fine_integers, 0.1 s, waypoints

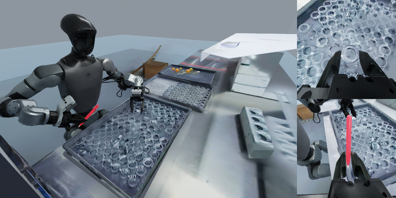R 164 -135 139, 17 81 -56, 96 -26 -8, 11. L 263 102 81, 37 -61 -70, -85 -53 1, 42. Camera 641 -338 509, -48 71 -52, 82 57 0
16449,-13461,13903,-18783,-13792,-9173,1074,26288,10186,8089,22663,-12498,9408,4182

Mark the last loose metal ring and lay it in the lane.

11573,-22263,9403,-20523,-19096,-4975,0,26442,11132,7725,23078,-12211,9412,0
